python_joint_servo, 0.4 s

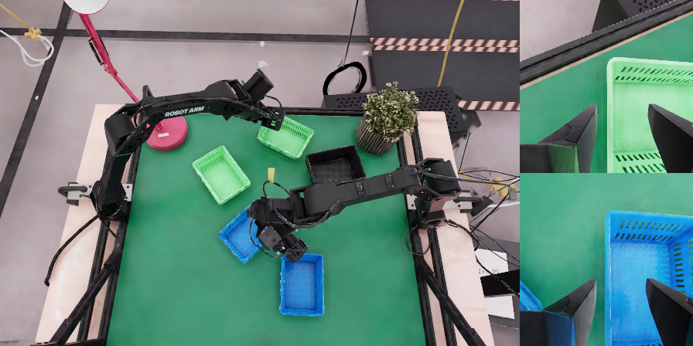R joints 9 112 84 -32 -9 -36, -93 11 93, -23 47 -85, 70 69 18, 35. L joints 32 122 96 -32 -5 -31, 291 18 93, 34 -41 -85, -46 -86 23, 35. Camera -276 19 1004, 38 1 -92, 2 -100 0
right.servo_j([0.149, 1.949, 1.462, -0.559, -0.165, -0.629])
right.gripper.move(0.035)
left.servo_j([0.564, 2.127, 1.671, -0.564, -0.092, -0.539])
left.gripper.move(0.035)

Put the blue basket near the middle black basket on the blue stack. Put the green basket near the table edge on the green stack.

right.servo_j([0.152, 1.960, 1.452, -0.540, -0.164, -0.633])
right.gripper.move(0.036)
left.servo_j([0.564, 2.133, 1.662, -0.547, -0.096, -0.542])
left.gripper.move(0.036)
